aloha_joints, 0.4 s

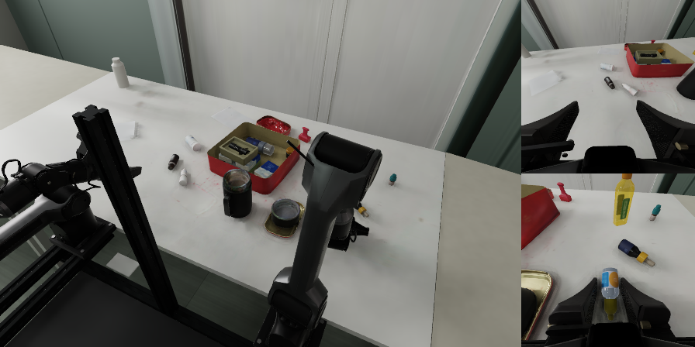R joints -7 104 -17 -16 -43 3, 330 -298 11, 76 9 -64, 12 -99 0, 39. L joints -5 2 0 -5 30 4, 166 281 126, 88 -6 -46, -10 -99 -5, 100. Camera -285 -358 703, 67 32 -67, 43 -90 0
[-0.088, 0.039, -0.006, -0.088, 0.524, 0.063, 1.00, -0.117, 1.816, -0.296, -0.287, -0.744, 0.056, 0.39]

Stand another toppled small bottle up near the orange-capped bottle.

[-0.088, 0.039, -0.006, -0.088, 0.524, 0.063, 1.00, -0.121, 1.819, -0.301, -0.293, -0.759, 0.057, 0.00]
